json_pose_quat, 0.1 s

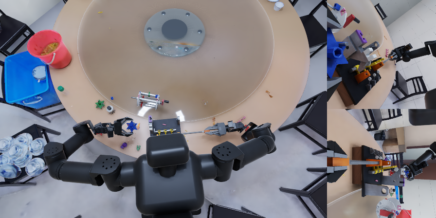R 220 -298 111, -1 97 -25, 100 1 0, 14. L 283 198 189, 5 -95 -31, -87 12 -48, 83. Camera 10 4 1258, 33 -1 -94, -9 -100 -2
{"right": {"position": [0.220, -0.298, 0.111], "rotation": [0.436, -0.556, -0.560, -0.432], "gripper": 0.014}, "left": {"position": [0.283, 0.198, 0.189], "rotation": [0.279, 0.419, -0.693, 0.517], "gripper": 0.083}}

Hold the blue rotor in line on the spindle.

{"right": {"position": [0.219, -0.298, 0.111], "gripper": 0.000}, "left": {"position": [0.286, 0.169, 0.216], "rotation": [0.258, 0.347, -0.732, 0.527], "gripper": 0.042}}
